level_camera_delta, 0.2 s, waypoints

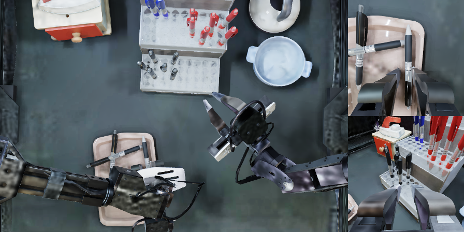R 82 682 47, -62 36 69, 74 0 67, 16. L -60 836 -104, -16 98 15, 98 14 16, 16. Camera 852, 1 100 2, 100 -1 0

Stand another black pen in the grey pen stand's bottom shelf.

R500500500500500500499 L500501502500500500484
